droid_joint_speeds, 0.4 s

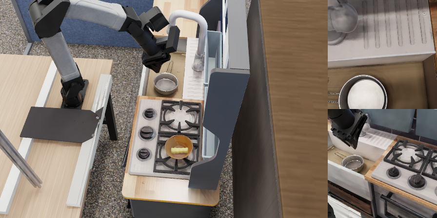R joints 28 84 51 -29 12 30, 282 137 51, 50 4 -86, -6 -99 -8, 23. Camera 386 -743 1009, -5 59 -81, 100 9 0

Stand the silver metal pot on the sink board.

[0.00, 0.01, -0.01, 0.03, 0.00, 0.00, 0.70]
